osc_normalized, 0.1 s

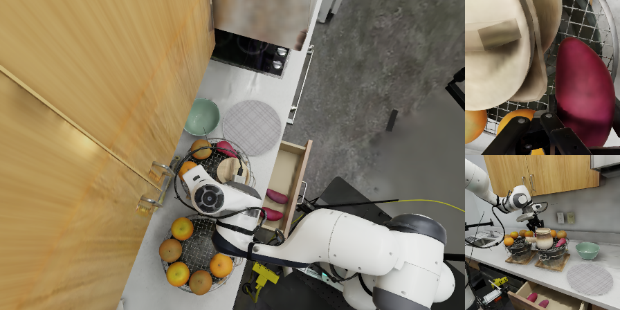R 533 150 420, 20 -8 -98, -47 87 -16, 49. Camera 353 220 1510, 18 -20 -96, -76 -65 0

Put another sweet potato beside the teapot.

[0.000, 0.000, -0.024, -0.001, 0.005, 0.002, 0.81]
